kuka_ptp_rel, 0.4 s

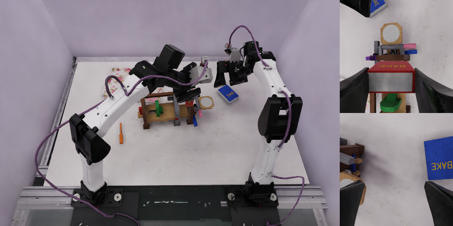R joints 1 118 109 -54 -27 -10, 465 -226 154, 40 45 -80, 37 -88 -31, 86. L joints -43 108 116 -51 22 37, 326 -62 283, 24 -75 -62, -96 -11 -24, 62. Camera -189 24 952, 53 -1 -85, 0 -100 0

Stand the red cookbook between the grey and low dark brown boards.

R: PTP_REL {A1 -0.91, A2 4.48, A3 0.26, A4 2.68, A5 3.76, A6 -9.34}
R: GRIP(86.2)
L: PTP_REL {A1 0.87, A2 6.24, A3 7.59, A4 -5.66, A5 2.18, A6 -1.52}
L: GRIP(20.3)
